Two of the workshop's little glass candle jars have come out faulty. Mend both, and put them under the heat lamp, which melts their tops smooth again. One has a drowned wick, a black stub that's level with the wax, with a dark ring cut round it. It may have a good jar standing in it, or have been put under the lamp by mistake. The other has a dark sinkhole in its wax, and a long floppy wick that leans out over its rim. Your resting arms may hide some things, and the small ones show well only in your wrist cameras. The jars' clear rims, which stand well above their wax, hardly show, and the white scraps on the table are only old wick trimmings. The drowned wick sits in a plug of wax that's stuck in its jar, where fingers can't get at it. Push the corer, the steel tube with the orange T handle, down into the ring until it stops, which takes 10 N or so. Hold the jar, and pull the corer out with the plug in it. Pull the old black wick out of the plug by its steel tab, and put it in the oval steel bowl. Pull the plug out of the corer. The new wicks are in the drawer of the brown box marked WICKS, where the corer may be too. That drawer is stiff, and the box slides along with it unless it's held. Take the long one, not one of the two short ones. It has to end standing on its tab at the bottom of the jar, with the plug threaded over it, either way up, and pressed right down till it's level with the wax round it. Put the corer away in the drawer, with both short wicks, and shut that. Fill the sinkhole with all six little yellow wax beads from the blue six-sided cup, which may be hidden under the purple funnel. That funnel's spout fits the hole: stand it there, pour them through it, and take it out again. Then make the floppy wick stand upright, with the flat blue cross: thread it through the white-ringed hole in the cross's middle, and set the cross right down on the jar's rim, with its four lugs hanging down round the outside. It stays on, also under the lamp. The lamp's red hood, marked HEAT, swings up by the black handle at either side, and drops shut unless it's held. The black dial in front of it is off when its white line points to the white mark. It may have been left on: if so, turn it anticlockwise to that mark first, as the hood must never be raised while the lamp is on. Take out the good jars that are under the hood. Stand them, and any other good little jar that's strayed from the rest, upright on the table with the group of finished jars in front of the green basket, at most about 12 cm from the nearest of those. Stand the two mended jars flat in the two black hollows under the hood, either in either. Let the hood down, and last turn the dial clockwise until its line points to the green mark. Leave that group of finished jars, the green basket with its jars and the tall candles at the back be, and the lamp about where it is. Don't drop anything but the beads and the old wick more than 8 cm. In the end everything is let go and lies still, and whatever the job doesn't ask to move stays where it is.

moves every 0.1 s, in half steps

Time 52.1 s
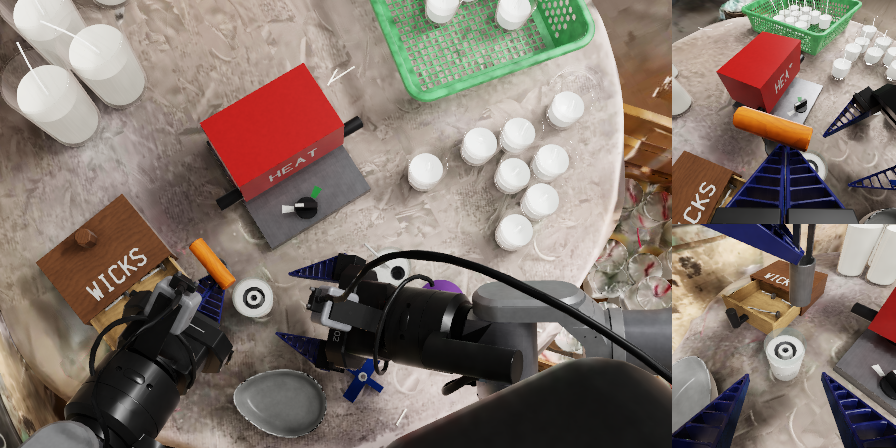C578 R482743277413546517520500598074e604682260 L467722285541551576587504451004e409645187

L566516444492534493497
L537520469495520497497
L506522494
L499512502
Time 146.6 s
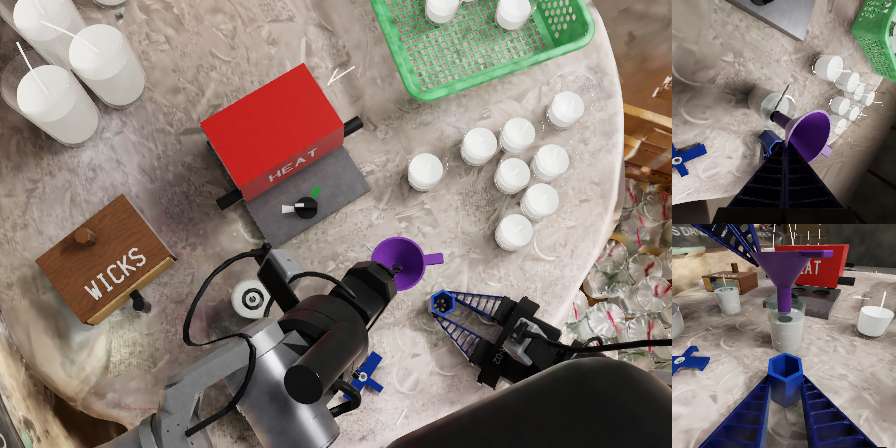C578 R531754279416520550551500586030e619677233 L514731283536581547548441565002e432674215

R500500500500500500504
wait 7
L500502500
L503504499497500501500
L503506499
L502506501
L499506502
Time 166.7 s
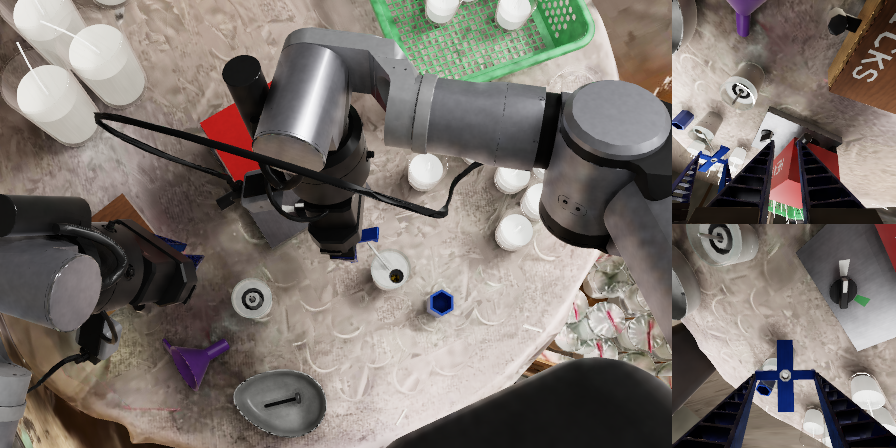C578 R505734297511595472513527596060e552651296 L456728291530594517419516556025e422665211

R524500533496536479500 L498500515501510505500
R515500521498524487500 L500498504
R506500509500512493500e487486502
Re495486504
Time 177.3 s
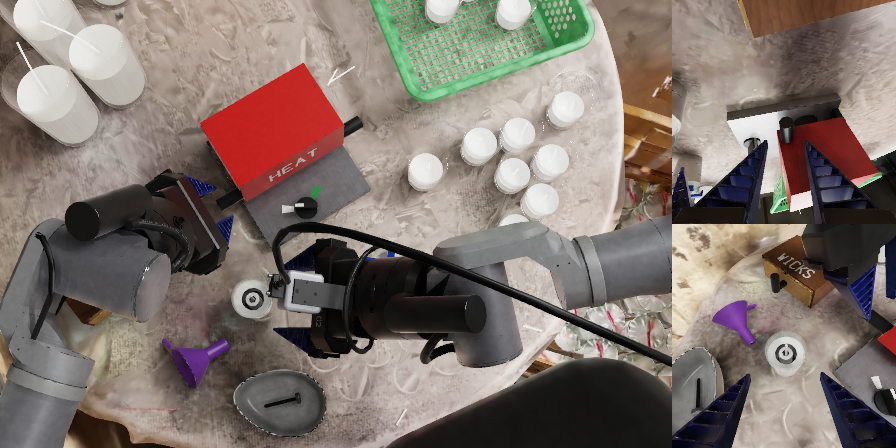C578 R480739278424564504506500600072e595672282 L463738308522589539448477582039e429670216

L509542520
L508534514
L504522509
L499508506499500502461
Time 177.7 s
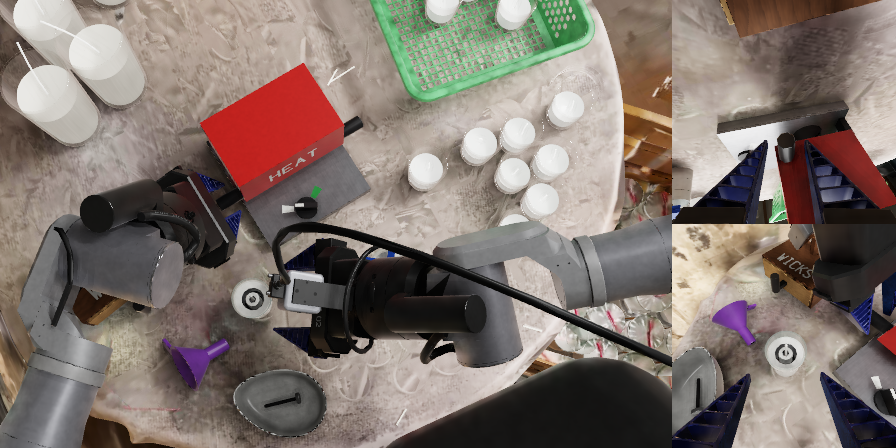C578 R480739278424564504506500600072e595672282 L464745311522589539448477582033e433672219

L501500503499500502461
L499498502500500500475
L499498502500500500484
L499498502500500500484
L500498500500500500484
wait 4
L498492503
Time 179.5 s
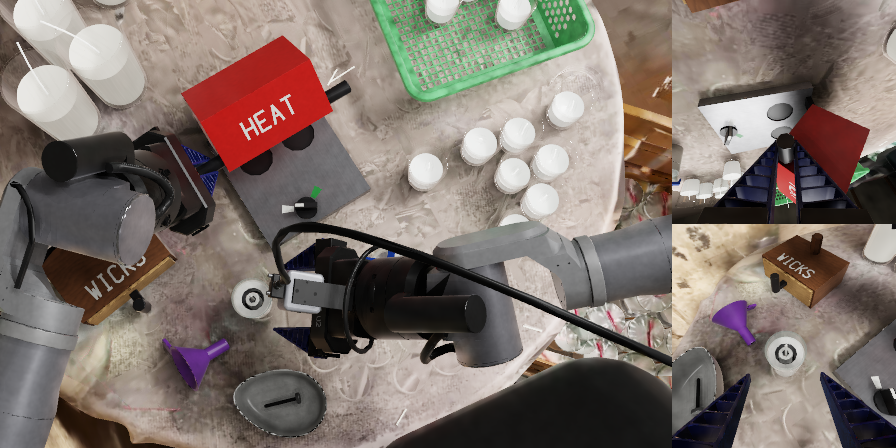C578 R480739278424564504506500600072e595672282 L459731319522590538449477583017e431665227

L473472545
L473480545
L472486542
L479492532
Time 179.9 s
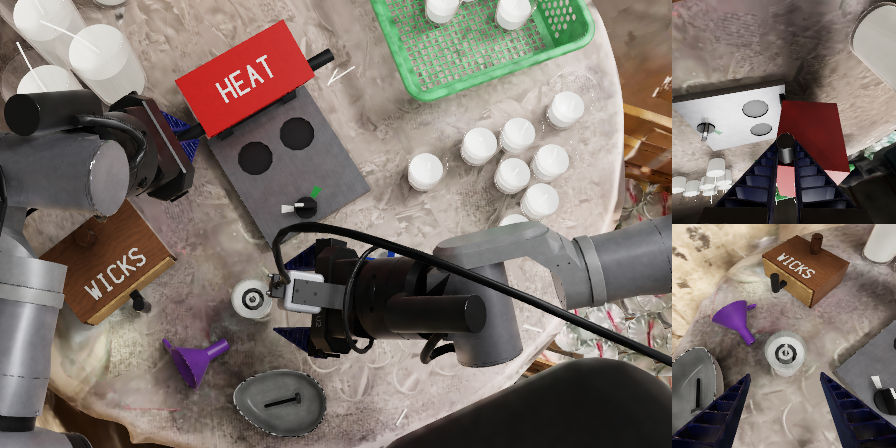C578 R480739278424564504506500600072e595672282 L454727327522590539449477583017e433660234

L484496523
L493498512
L497500505
hold
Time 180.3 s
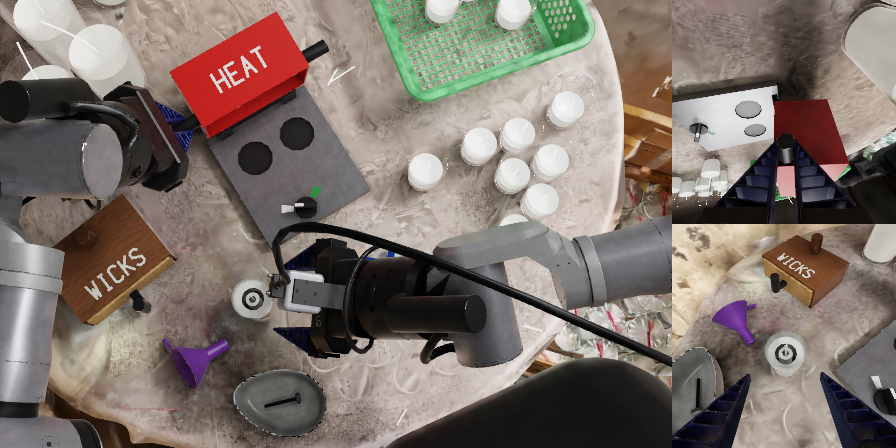C578 R480739278424564504506500600072e595672282 L453727329522590538449477583017e434659236

hold
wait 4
R496508500500500500495
R490516501500500500495
R478530501497500501491
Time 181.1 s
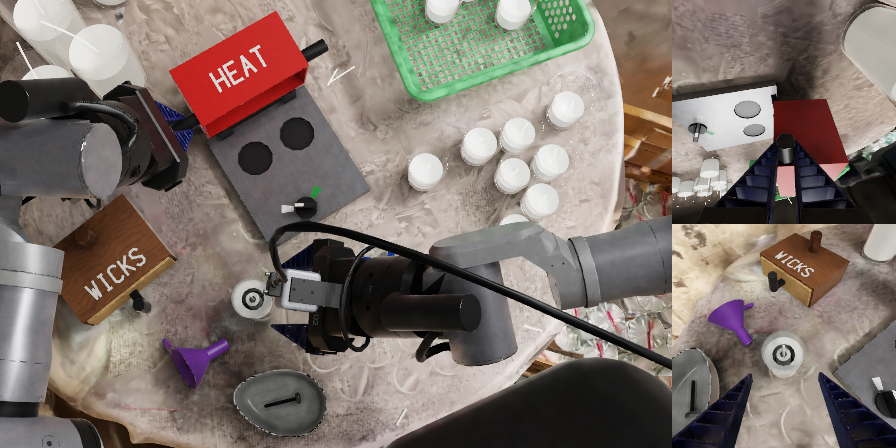C578 R479741279424564505506500600068e594673281 L453727330522590539449477583017e434659236

R469542500497500501493
R467544501
R467540501
R476526502
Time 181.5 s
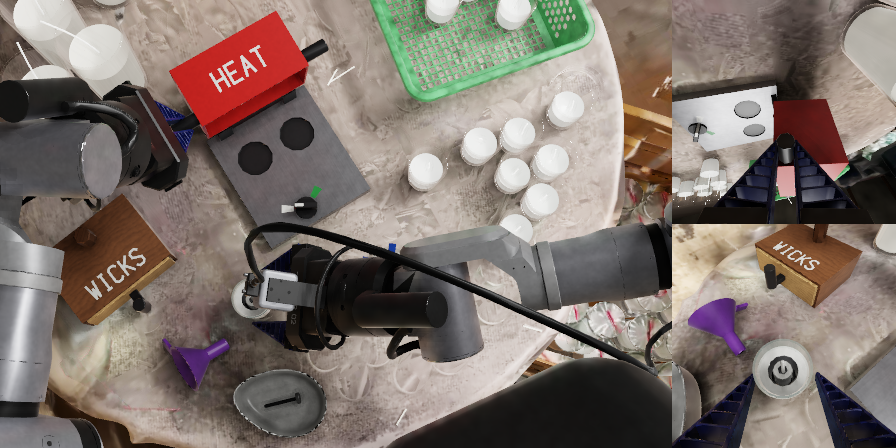C578 R472750279423564504506500600062e586677279 L453727330522590539449477583017e434659236

R486516501
R494508499500500500460
R496502495500500500460
R498500496500500500460
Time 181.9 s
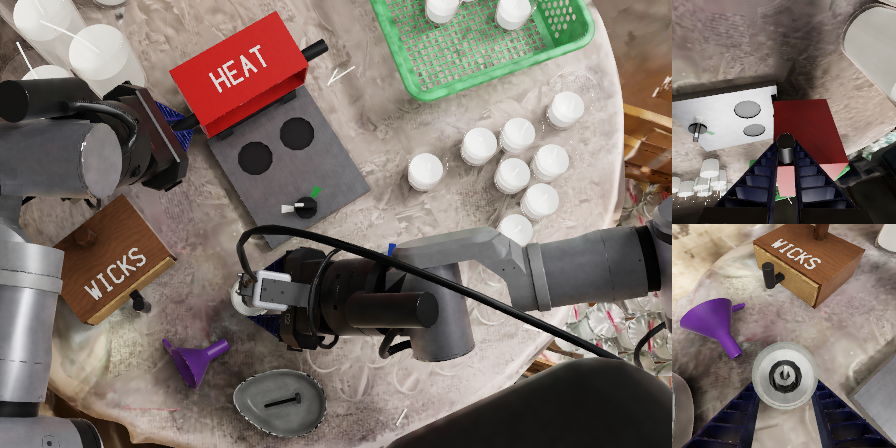C578 R470751280423564505506500600047e584677279 L453727330522590539449477583017e434659236

R500500496500500500460
R500500496500500500460
R500502496498500499460
hold
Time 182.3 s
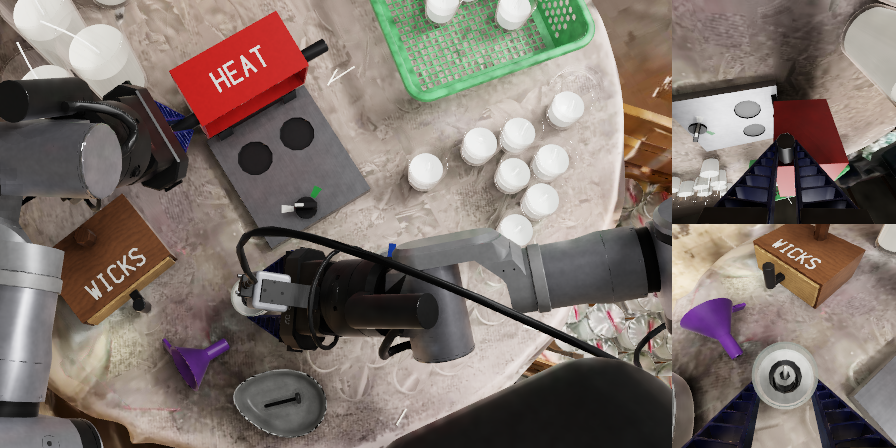C578 R470751279423564505506500600047e584678279 L453727330522590539449477583017e434659236

hold
hold
hold
R499492497
R501482498
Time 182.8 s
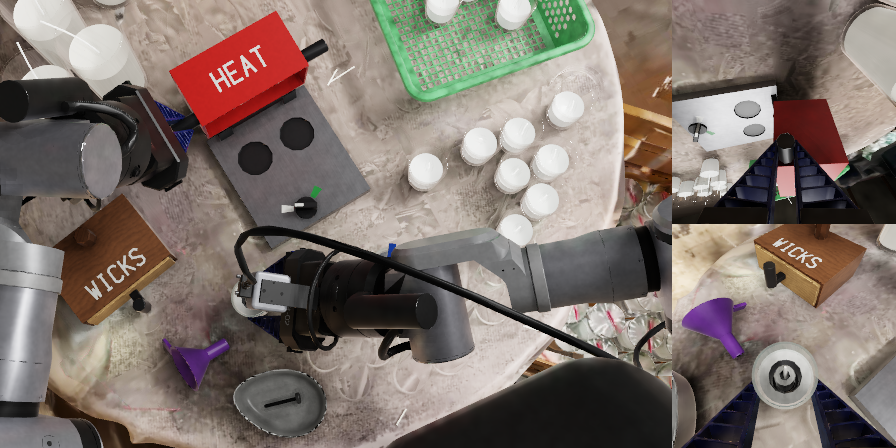C578 R471750279424565505506500600047e584677279 L453727330522590539449477583017e434659236

R503458514500504500490
R507440527501508503490
R516430551501516503490
R525434567499522502490
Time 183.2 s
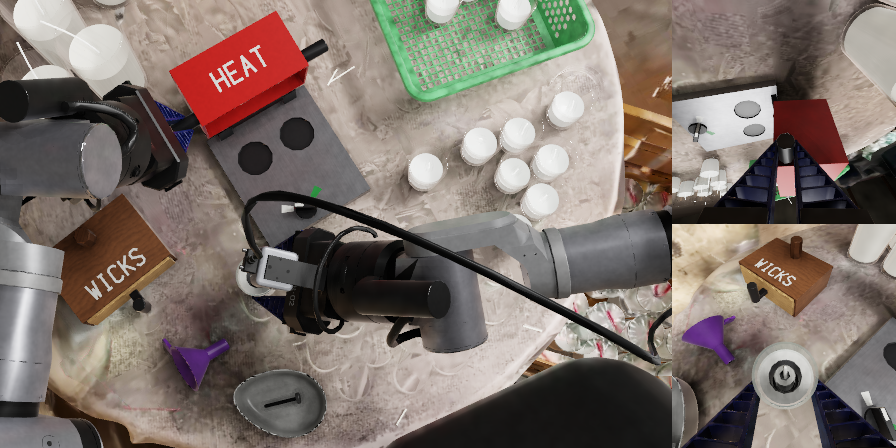C578 R474739287425565511515500599047e589674282 L453727330522590539449477583017e434659236

R529446580501522503490
R531458584501520503490
R537474590500520500490
R538482593500520500490
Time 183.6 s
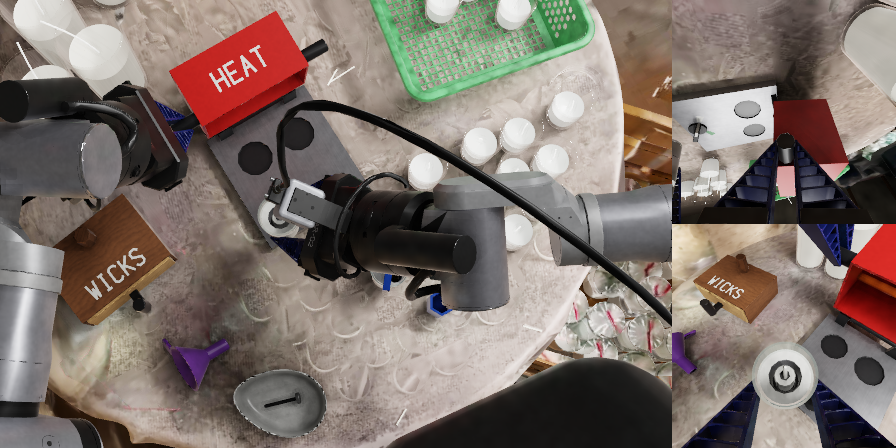C578 R481733304427565522529501596047e595669285 L453727330522590539449477583017e434659236

R536498594502520501490e518490501
R535512596502518501490e513496498
R534536583500518500490
R532550578500518500490
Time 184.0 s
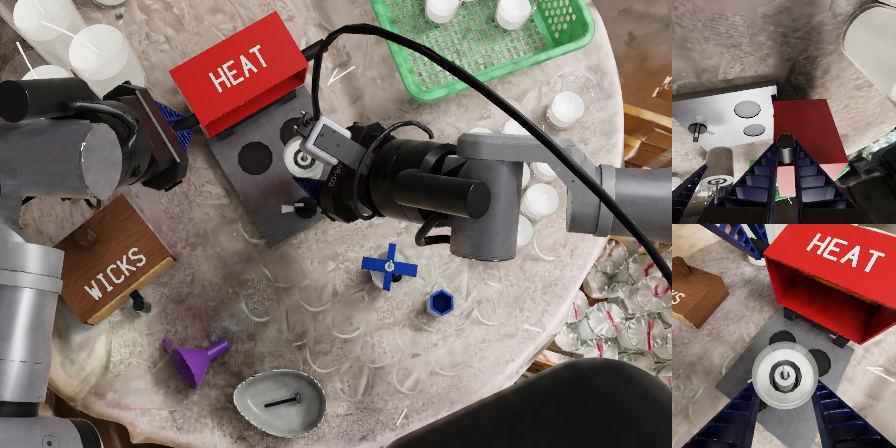C578 R488737323430564532542500591047e597668285 L453727330522590539449477583017e434659236

R523544551500512500490
R517532534500508500490
R505512515
R501502505
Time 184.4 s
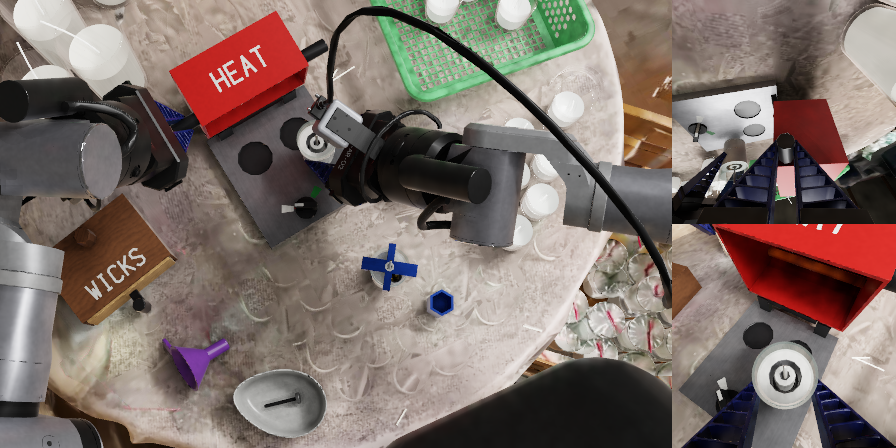C578 R491743328432565535546500589047e595669284 L453727330522590539449477583017e434659236

hold
hold
R490498501
R481500500
R461500500
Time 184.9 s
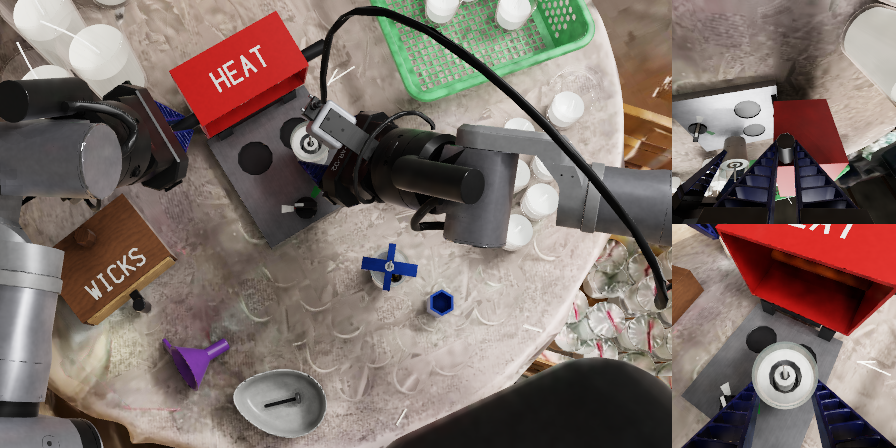C578 R488743328432564535546501589047e593670284 L453727330522590539449477583017e434659236

R448500501
R441498502
R447500503
R464500502
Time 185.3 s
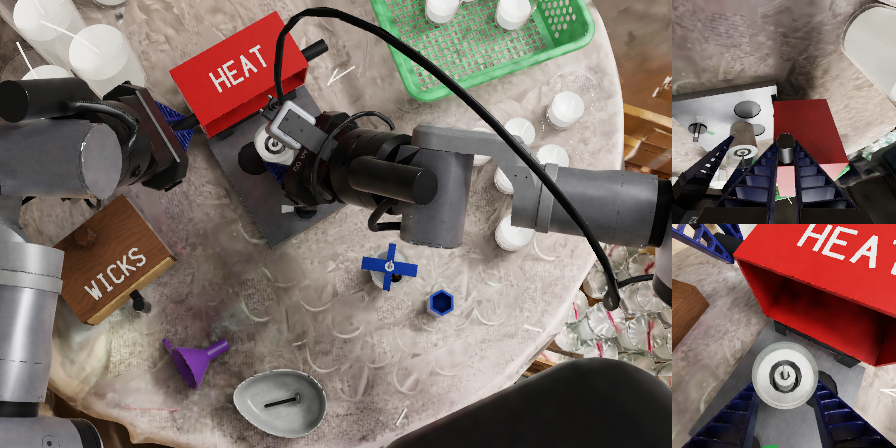C578 R478743328432564535546501589047e584672285 L453727330522590539449477583017e434659236

R473502502
R475502503
R474500501
R478500501
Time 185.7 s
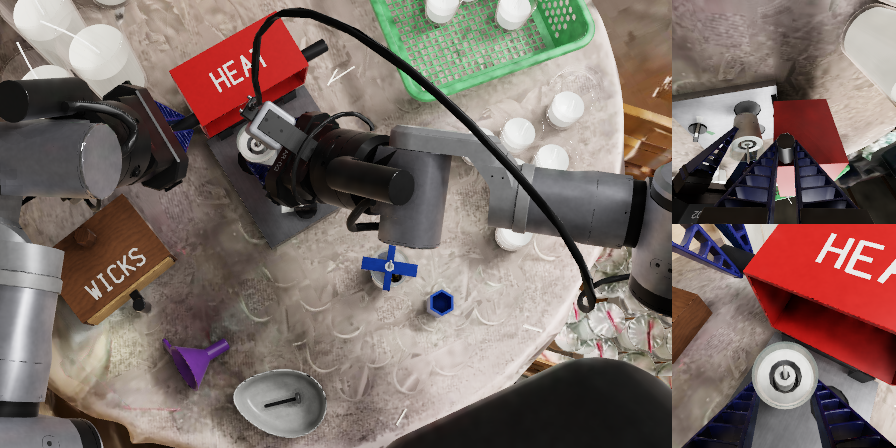C578 R472743328432564535546501589047e578673285 L453727330522590539449477583017e434659236

R485502502
R489504503
R493510500
R494510499
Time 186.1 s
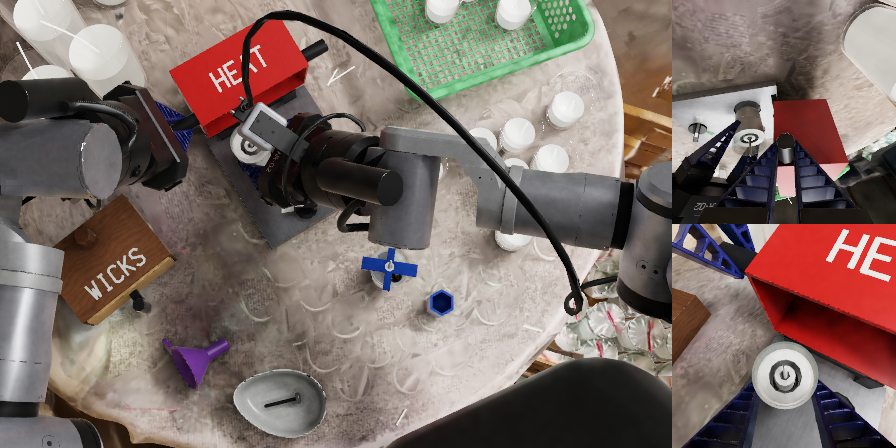C578 R470745328432564535546501589047e575673284 L453727330522590539449477583017e434659236

R496508500
R499508502
R499504502
hold
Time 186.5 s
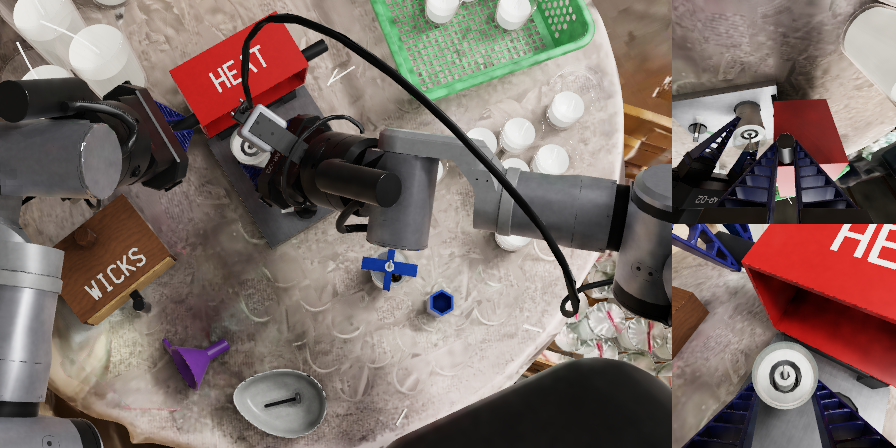C578 R470746328432564535547501589047e574674284 L453727330522590539449477583017e434659236

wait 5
R498500499
R498502499
R498506499
R500510500
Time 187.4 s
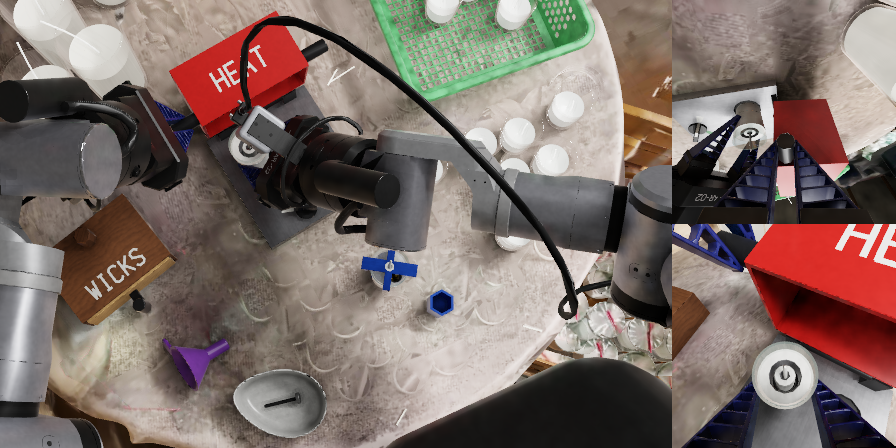C578 R469747328432564535546500589047e574674284 L453727330522590539449477583017e434659236

R500508500
R502506501
R503506499
R504506498
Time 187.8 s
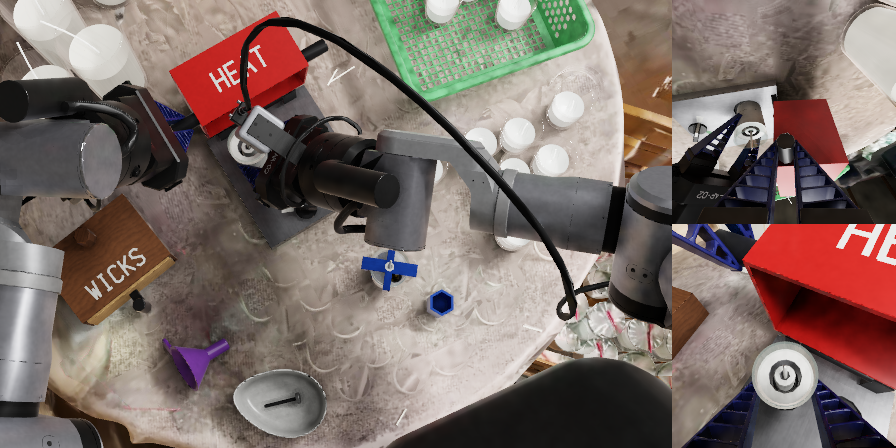C578 R469747328431564535546500589047e574674284 L453727330522590539449477583017e434659236

R504506498
R504504498
R504504498
R504504498
R504506498
R504506498
R503504499
R503504499
R503504499
R504504498
R504504498
R503504499
R503504499
R503504499
R503504499
R503504499
R503504499501500498515
R503504499501500498515
R504504498500500500512
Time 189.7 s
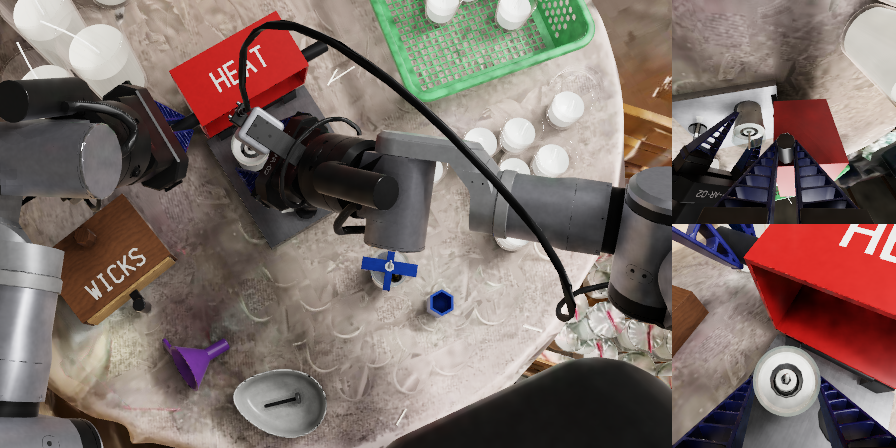C578 R469747328432564536546500589059e573674284 L453727330522590539449477583017e435659236

hold
hold
hold
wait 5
R500500500500500500495
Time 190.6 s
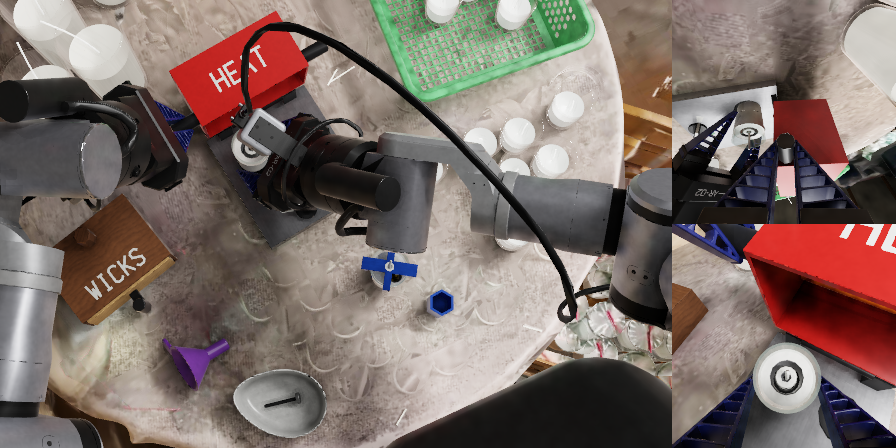C578 R469748328432564535546500589059e574675283 L453727330522590539449477583017e435659236

R500500500500500500495
R500500500500500500490
R500500500500500500490
R500500500500500500490
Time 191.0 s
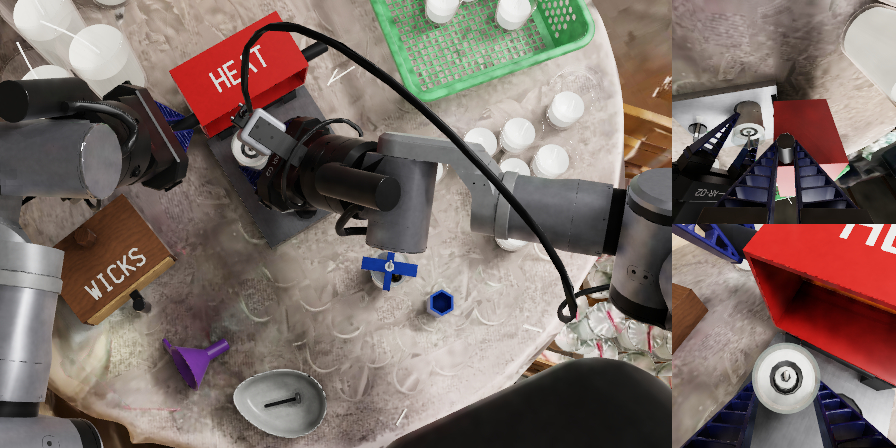C578 R469748328432564535546500589048e574675283 L453727330522590539449477583017e435659236

R500500500500500500490
R498500499500500500490
R498500499500500500495
R500500500500500500495
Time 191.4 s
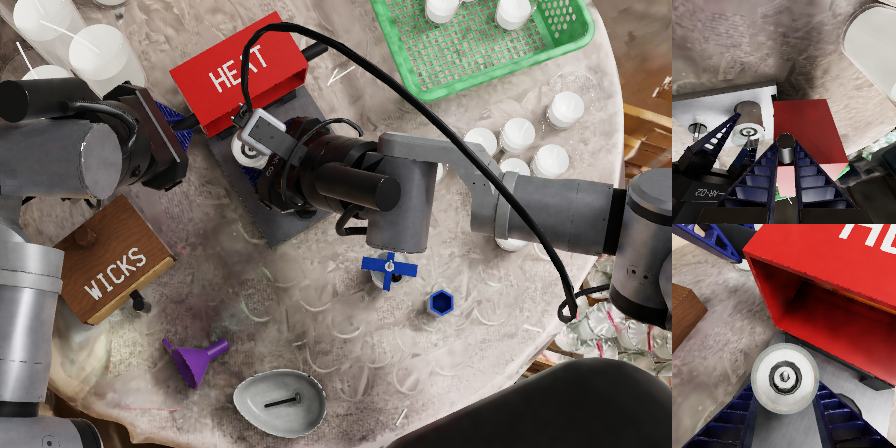C578 R469748328432564536546500589047e574675283 L453727330522590539449477583017e435659236

R500500500500500500495
R500500500500500500505
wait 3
R501500498
R504498498
R505498496
hold
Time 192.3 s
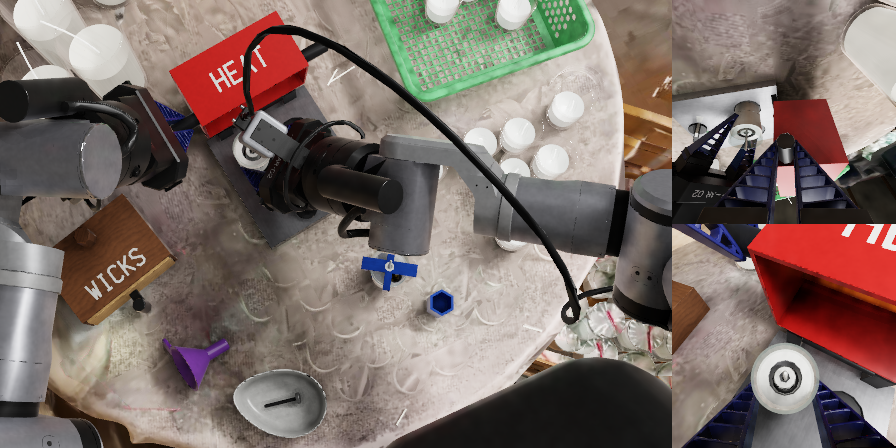C578 R470747327432564535546500589047e575675283 L453727330522590539449477583017e435659236

hold
hold
hold
R499500502500500500515
R499500502500500500515
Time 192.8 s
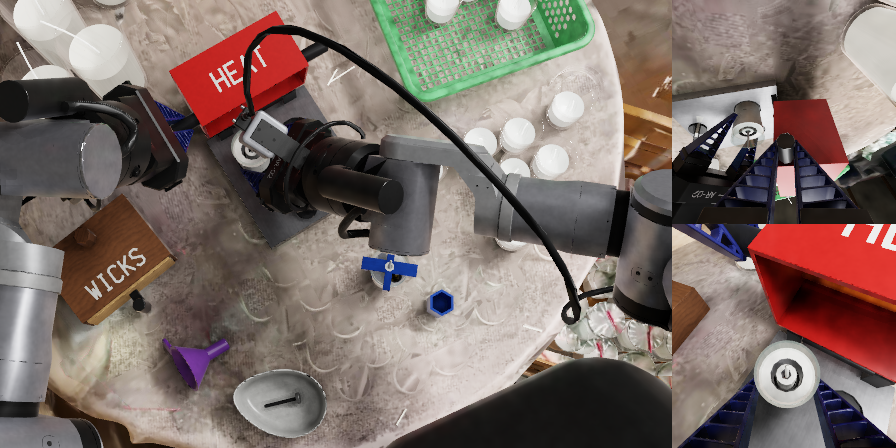C578 R470747327432564535546500589055e575675283 L453727330522590539449477583017e435659236

R500500500500500500509
hold
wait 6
R505488499
R510474495
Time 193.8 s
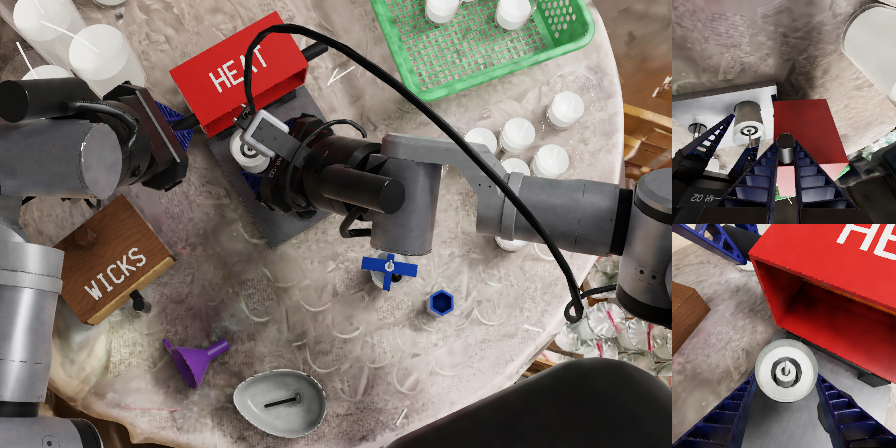C578 R471746327432564536546499589060e577674284 L453727330522590539449477583017e435659236

R522450487
R530432481
R537430466
R543438449497498501500
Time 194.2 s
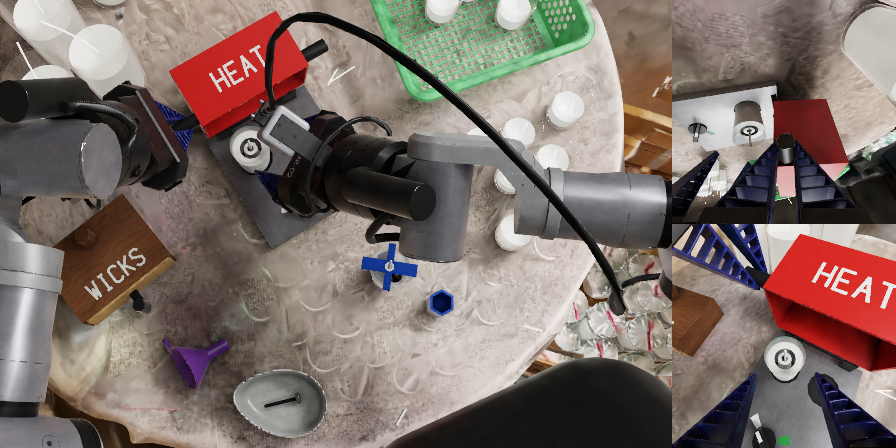C578 R478733323432564536546499589060e588672284 L453727330522590539449477583017e435659236

R556456426496496502500
R563466414497496505500
R571480405495496504500e587508445
R572482408495498504500e587504438
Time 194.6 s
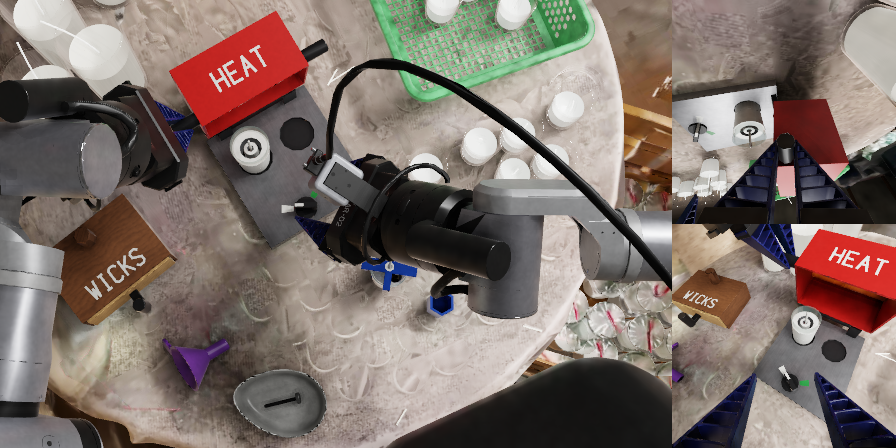C578 R490727308430563533544502590060e602671279 L453727330522590539449477583017e435659236

R579492412495498504506
R583500412497498505506
R588510420500498504506
R588518420
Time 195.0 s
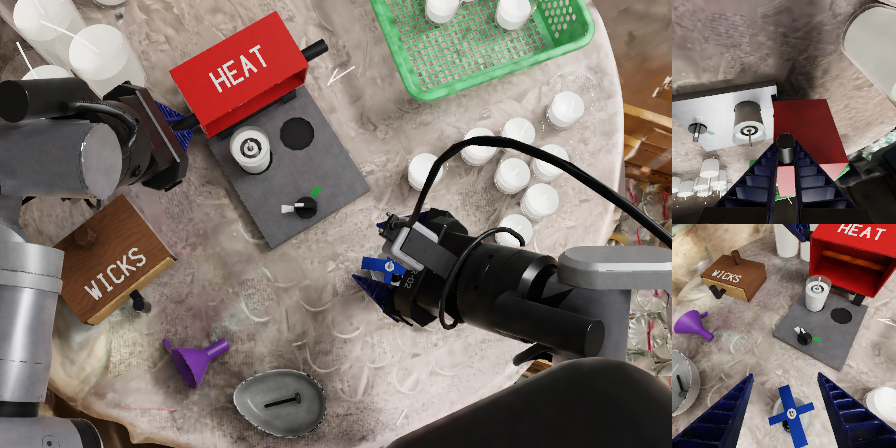C578 R507726291427561532543504590066e621668264 L453727330522590539449477583017e435659236

R584544446503500499500
R578564468505500499500e545480417
R554564493
R530552509502500497500
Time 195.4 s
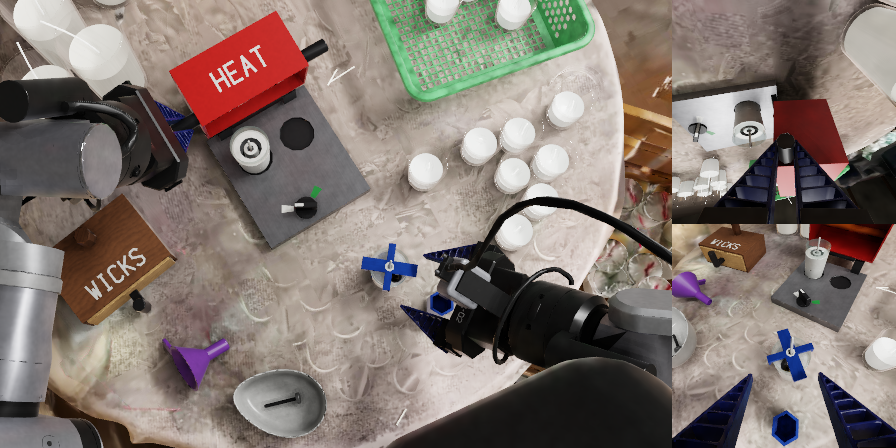C578 R522738284427560533542502591068e630663250 L453727330522590539449477583017e435659236

R508524510
R505510503
hold
hold
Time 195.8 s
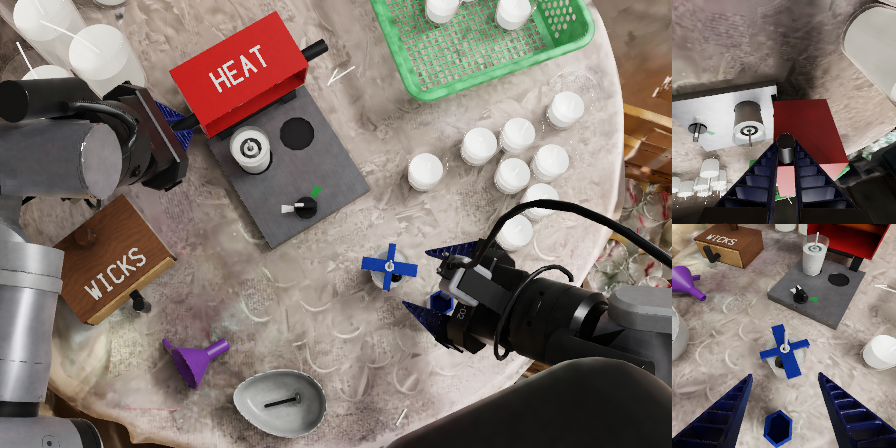C578 R522739285427560533542501591068e630664249 L453727330522590539449477583017e435659236

hold
R495508501
R491516504
R480530509500500500493
R473542514500498500493
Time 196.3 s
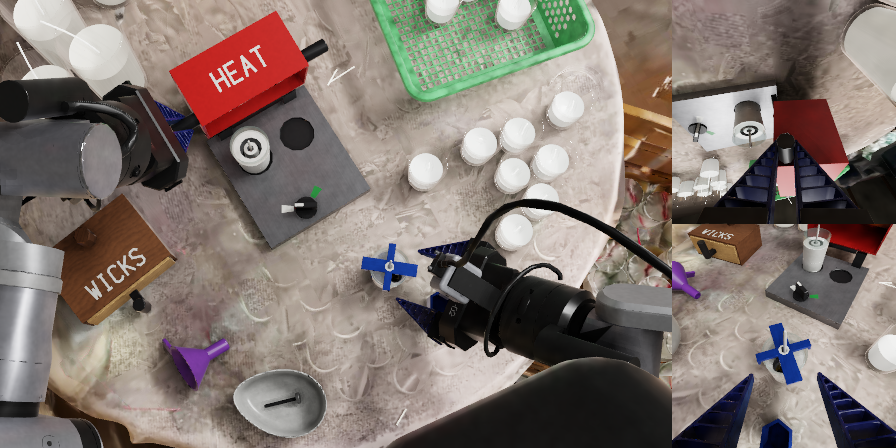C578 R521743286427560534542500591066e628667249 L453727330522590539449477583017e435659236

R467542515
R467538515
R475524511
R484514507
